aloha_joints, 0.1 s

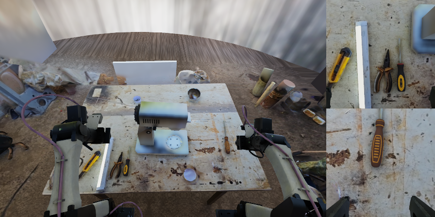R joints -10 75 64 -53 -3 -6, 308 -356 204, 45 -3 -89, -6 -100 0, 54. L joints 14 75 90 -78 6 10, 276 359 313, 46 0 -89, 3 -100 1, 90. Camera -86 46 924, 66 2 -75, 2 -100 -1
[0.240, 1.301, 1.565, -1.364, 0.109, 0.179, 1.00, -0.171, 1.309, 1.124, -0.921, -0.051, -0.097, 0.60]

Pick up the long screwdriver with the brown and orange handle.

[0.240, 1.301, 1.565, -1.364, 0.109, 0.179, 1.00, -0.142, 1.370, 1.034, -0.756, -0.020, -0.041, 0.59]
